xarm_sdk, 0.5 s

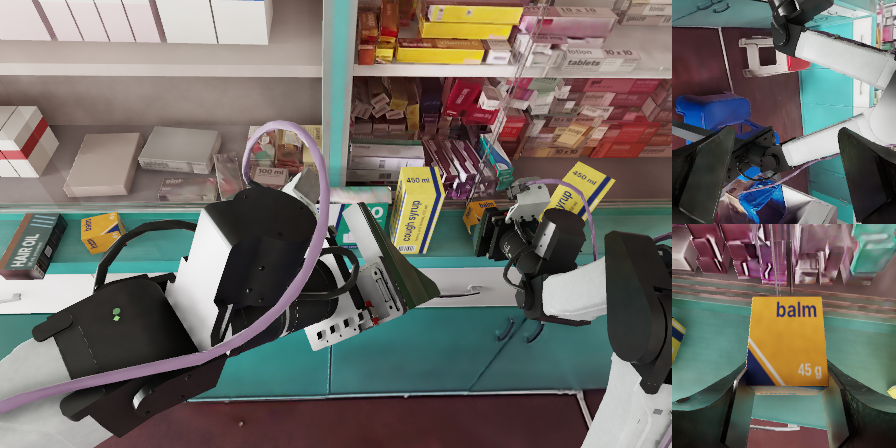R 506 -311 945, 95 15 -28, 15 -99 -1, 49. L 206 -61 1202, 52 -73 -44, -10 -56 82, 85. Camera -8 14 1591, 63 -4 -78, -2 -100 3
right.set_servo_cartesian([506.4, -310.6, 944.6, -178.0, -73.9, 6.9])
right.set_gripper_position(480)
left.set_servo_cartesian([205.6, -61.3, 1202.3, 118.2, -21.7, 24.4])
left.set_gripper_position(829)

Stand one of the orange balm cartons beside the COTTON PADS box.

right.set_servo_cartesian([481.3, -308.3, 973.1, -170.7, -76.5, 1.4])
right.set_gripper_position(441)
left.set_servo_cartesian([243.7, -59.7, 1184.0, 118.4, -21.7, 24.5])
left.set_gripper_position(837)
